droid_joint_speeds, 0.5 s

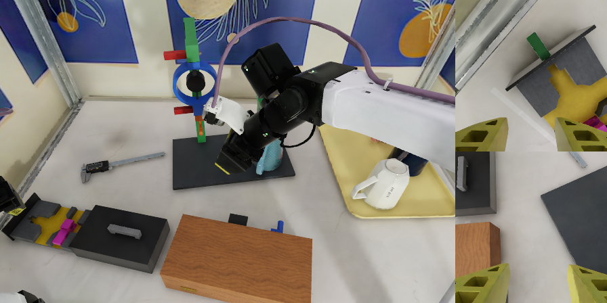R joints 39 100 88 -44 -21 -30, 313 21 195, 18 60 -78, 97 -26 2, 41. L joints 39 79 53 -51 1 -5, 215 477 92, 18 14 -97, 69 -72 2, 34. Camera -81 -9 606, 70 4 -71, 5 -100 -1

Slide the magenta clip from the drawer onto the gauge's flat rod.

[-0.32, 0.00, 0.12, -0.12, -0.21, -0.18, 0.55, 0.05, -0.16, -0.10, -0.02, 0.12, 0.34, 0.65]
